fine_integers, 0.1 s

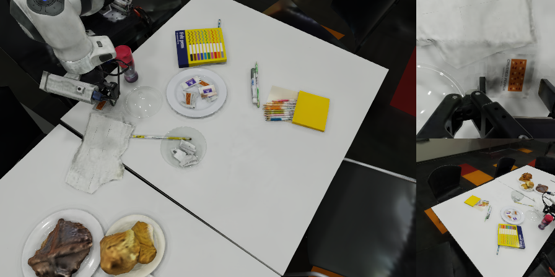R 332 -208 19, -2 1 -100, -92 -38 2, 65. Camera 900 -372 716, -30 35 -89, 75 66 0
33215,-20831,1877,26064,-17407,-380,6512

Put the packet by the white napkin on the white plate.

33541,-20828,1070,26091,-17463,69,6494
